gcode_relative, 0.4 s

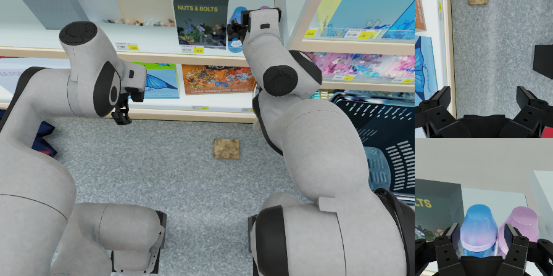R 575 -91 499, 88 14 -45, 15 -99 0, 58. L 341 247 390, 3 -2 -100, -100 0 -3, 85. Camera -14 5 1114, 34 1 -94, 4 -100 1

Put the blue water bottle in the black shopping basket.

T1 G91 G1 X26.9 Y3.5 Z-3.2 A0.4 B-0.2 C0.9 S58.3
